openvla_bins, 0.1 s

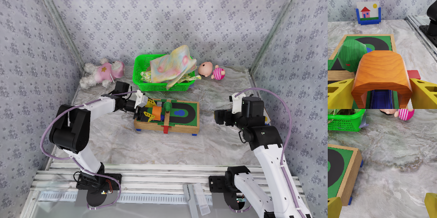R 279 12 764, -7 -28 96, 99 -9 4, 84. L -48 12 854, 96 23 17, -10 83 -55, 56. Camera 869, -1 -56 -83

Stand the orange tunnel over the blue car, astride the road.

128 128 128 128 128 128 230 128 130 130 128 128 128 39
